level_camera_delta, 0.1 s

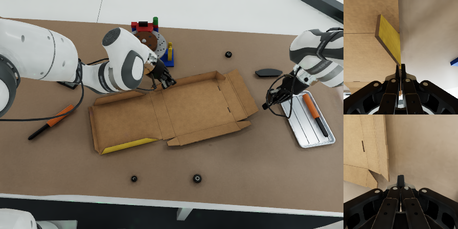R 385 786 480, -43 89 -15, 86 46 23, 0. L 34 800 594, 56 82 15, -26 0 97, 4. Camera 837, 3 87 49, 100 -4 0

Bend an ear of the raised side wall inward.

R494526515503500502500 L500500500500500500496
